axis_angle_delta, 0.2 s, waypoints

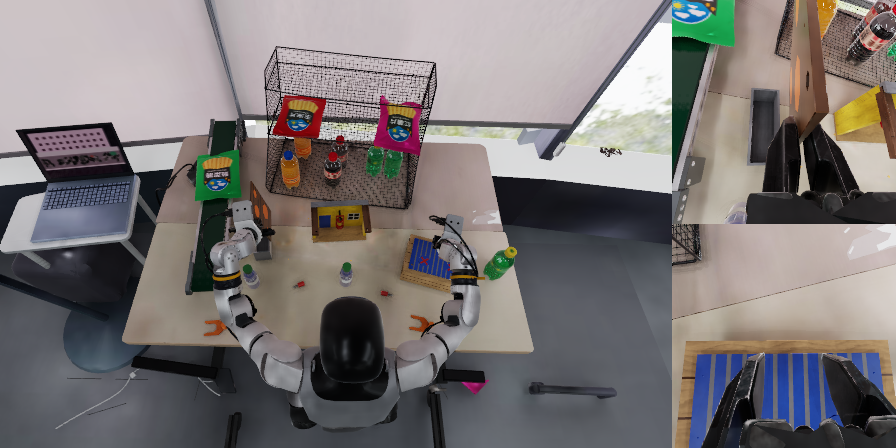R 399 -311 102, 55 -17 -82, -29 -96 1, 42. L 414 244 200, 79 -6 -61, 8 -98 20, 4. Camera -146 44 1126, 51 -2 -86, -1 -100 2

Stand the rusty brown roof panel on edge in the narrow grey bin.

right position: -0.1 -0.1 0.1; rotation: -0.38 0.30 -0.87 0.3; gripper: 4.3
left position: -0.2 2.0 -1.8; rotation: 0.96 0.24 0.15 8.2; gripper: 0.0
